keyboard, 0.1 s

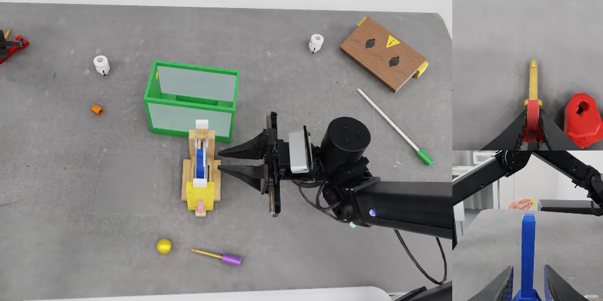R 27 531 257, -100 1 1, 1 -3 100, 19. L -491 686 630, 0 67 75, 100 -3 2, 7. Camera 704, 5 89 46, 100 -5 0

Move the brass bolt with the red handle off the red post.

L> d9 r5 s12 q2 x7
